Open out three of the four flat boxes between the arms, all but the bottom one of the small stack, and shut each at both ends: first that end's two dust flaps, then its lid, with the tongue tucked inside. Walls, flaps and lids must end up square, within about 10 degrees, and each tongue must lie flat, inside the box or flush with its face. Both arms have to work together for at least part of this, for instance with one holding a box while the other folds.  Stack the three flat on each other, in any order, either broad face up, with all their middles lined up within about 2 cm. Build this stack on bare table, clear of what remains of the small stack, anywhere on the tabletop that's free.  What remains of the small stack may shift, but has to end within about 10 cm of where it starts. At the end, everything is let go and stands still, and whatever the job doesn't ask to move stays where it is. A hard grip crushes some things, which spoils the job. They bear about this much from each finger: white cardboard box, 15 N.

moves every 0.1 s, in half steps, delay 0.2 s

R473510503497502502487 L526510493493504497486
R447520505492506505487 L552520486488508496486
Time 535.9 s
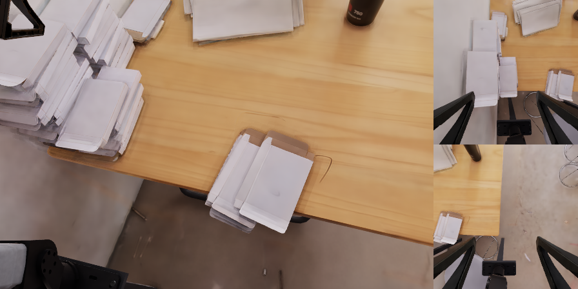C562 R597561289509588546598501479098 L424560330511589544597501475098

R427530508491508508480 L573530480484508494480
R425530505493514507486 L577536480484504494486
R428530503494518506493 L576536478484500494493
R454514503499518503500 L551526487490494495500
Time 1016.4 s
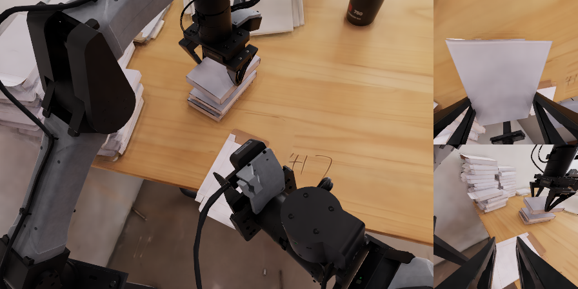C562 R492605299436527572574498567034 L487616352497599490578496437085

L490512511503496505500
L490508511505496504500
L493508511507496503500
L492510510505496504500
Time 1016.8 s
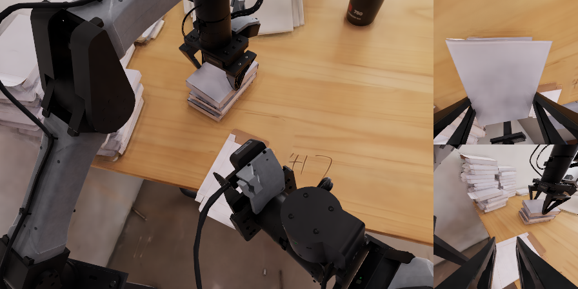C562 R492605299436527572574498567034 L487619353497599490578496437085

L492502510506496501500
L493494511507496500500
L492490510506496501500
L492484510506496501500
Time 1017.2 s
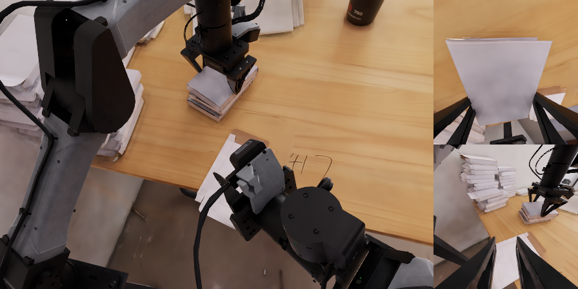C562 R492605299436527572574498567034 L487622353496599489578496437085

L493484511507496500500
L494484513507496500500
L495486510506496501500
L495486510506498501500
L496486509507498500500
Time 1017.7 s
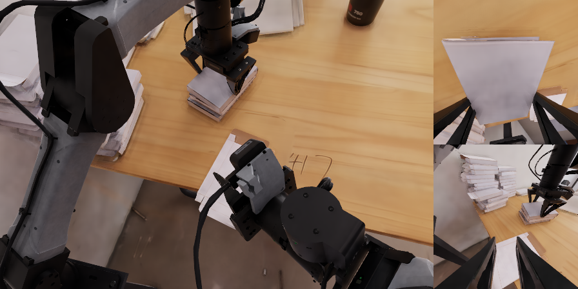C562 R492605299436527572574498567034 L487623353496599489578496438085

L498486508507498500500
L500488504
L504494500
L505498497
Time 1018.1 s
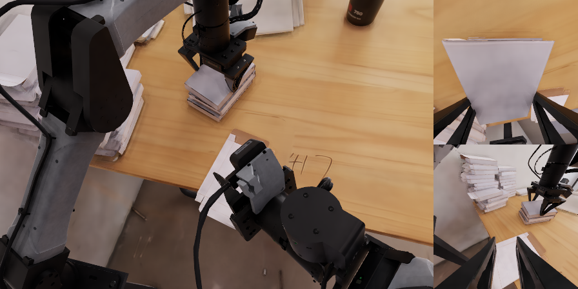C562 R492605299436527572574498567034 L486621354495600492579499439085

L505500497
L505500497
L504500495
L504502495
L504502495
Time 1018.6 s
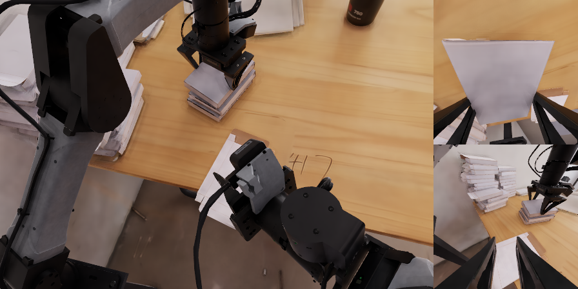C562 R492605299436527572574498567034 L486621354495600493579500439085

L502504496
L501504497
L501504497
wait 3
L496502500
L491500501
L494502502
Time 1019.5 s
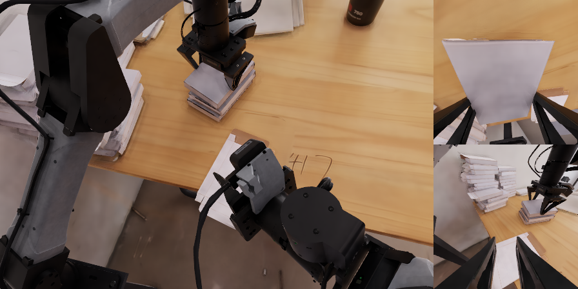C562 R492605299436527572574498567034 L485621354495600493579500439085

L497500502
L497502502
L497504502
L497504502
